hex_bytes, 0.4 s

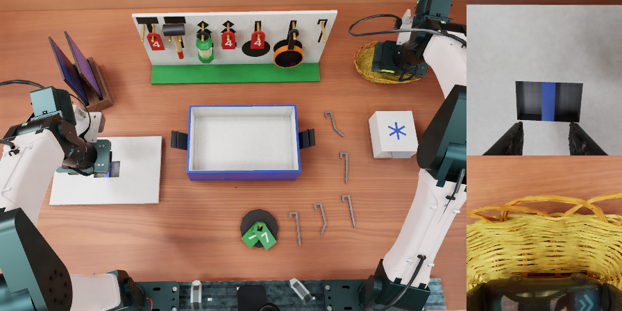R 388 757 491, 6 93 37, 99 0 -16, 77. L -309 726 226, -4 99 14, 100 4 3, 33. Camera 795, -1 95 32, 100 1 0

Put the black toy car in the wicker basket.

8047FE8008037F68010EC800800800800800800A9B
